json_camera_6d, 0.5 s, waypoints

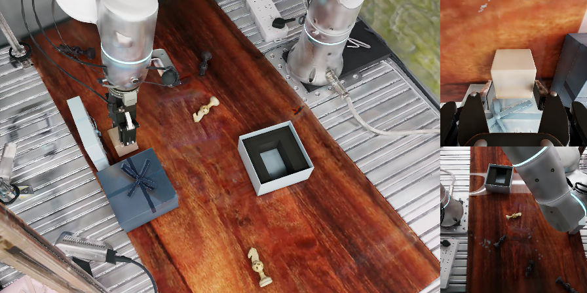R -258 -33 1070, -23 54 81, 46 80 -40, 56. Camera 1007, 2 -46 -89
{"arm": {"position": [-0.258, -0.033, 1.070], "rotation": [0.859, -0.275, 0.432, 0.455, 0.796, -0.399], "gripper": 0.056}}

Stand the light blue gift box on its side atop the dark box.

{"arm": {"position": [-0.258, -0.041, 1.035], "rotation": [0.849, -0.268, 0.456, 0.468, 0.783, -0.410], "gripper": 0.071}}
